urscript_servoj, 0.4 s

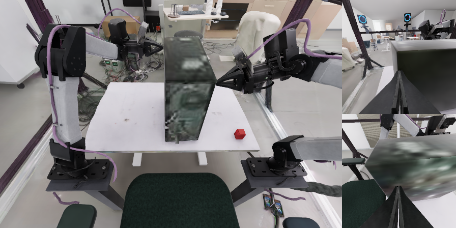R joints 22 58 48 -29 -58 -33, 188 -131 281, 7 94 -34, 100 -8 -2, 0. L joints -15 122 88 34 81 1, 439 74 287, -9 -100 0, -100 9 -2, 0. Camera -209 43 565, 67 -2 -74, -2 -100 2
servoj([0.3855, 1.0183, 0.8313, -0.4990, -1.0054, -0.5816]) # right
rq_move(255) # right
servoj([-0.2535, 2.1210, 1.5350, 0.5906, 1.4094, 0.0170]) # left
rq_move(255) # left

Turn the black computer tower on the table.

servoj([0.3798, 1.0181, 0.8290, -0.4909, -1.0017, -0.5816]) # right
servoj([-0.2493, 2.1325, 1.5274, 0.5612, 1.4124, 0.0172]) # left
